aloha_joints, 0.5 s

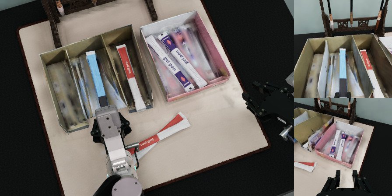R joints 25 89 -68 -119 69 -10 -10, 419 -261 122, 78 41 -47, 47 -88 1, 28. L joints -22 22 64 -97 -54 14 61, 485 59 40, 87 0 -48, 0 -100 0, 17. Camera 179 49 1000, 31 -9 -95, -28 -96 0
[-0.388, 0.390, 1.109, -1.690, -0.945, 0.242, 1.070, 0.24, 0.436, 1.549, -1.181, -2.070, 1.209, -0.182, -0.175, 0.38]

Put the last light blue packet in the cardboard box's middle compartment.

[-0.382, 0.362, 1.088, -1.646, -0.937, 0.250, 1.050, 0.20, 0.436, 1.549, -1.181, -2.070, 1.209, -0.182, -0.175, 0.39]
